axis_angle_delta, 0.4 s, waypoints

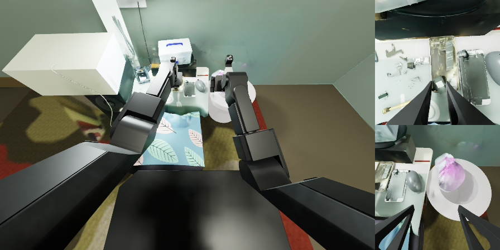R 676 -139 103, 67 0 -74, 0 -100 1, 87. L 759 105 38, 46 -3 -89, -8 -100 -1, 28. Base. Camera 218 26 514, 50 1 -87, 0 -100 -1

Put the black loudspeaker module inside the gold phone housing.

right position: 0.0 0.0 0.0; rotation: -0.01 -1.00 -0.02 0.6; gripper: 8.7
left position: -0.1 -1.0 -1.1; gripper: 1.4
base: 0.0 0.0 0.0
